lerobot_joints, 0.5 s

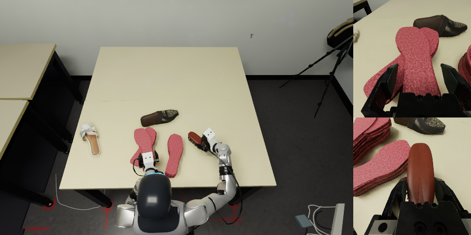R joints -49 -61 8 15 34 43 55, 375 -203 133, 59 57 -58, 69 -72 -1, 43. L joints -30 10 -23 -37 -43 57 73, 327 80 103, 93 18 -33, 19 -98 -2, 72. Camera -108 -47 1121, 55 -3 -84, -3 -100 2
{"right_j1.pos": -48.8, "right_j2.pos": -60.6, "right_j3.pos": 8.3, "right_j4.pos": 15.3, "right_j5.pos": 33.6, "right_j6.pos": 43.1, "right_j7.pos": 55.4, "right_grip.pos": 52, "left_j1.pos": -29.6, "left_j2.pos": 9.6, "left_j3.pos": -23.4, "left_j4.pos": -37.1, "left_j5.pos": -42.6, "left_j6.pos": 56.9, "left_j7.pos": 73.3, "left_grip.pos": 87}

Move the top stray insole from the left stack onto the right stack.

{"right_j1.pos": -48.4, "right_j2.pos": -60.5, "right_j3.pos": 7.8, "right_j4.pos": 14.8, "right_j5.pos": 34.0, "right_j6.pos": 43.0, "right_j7.pos": 54.9, "right_grip.pos": 30, "left_j1.pos": -29.5, "left_j2.pos": 9.9, "left_j3.pos": -23.1, "left_j4.pos": -37.3, "left_j5.pos": -41.7, "left_j6.pos": 57.5, "left_j7.pos": 72.8, "left_grip.pos": 88}
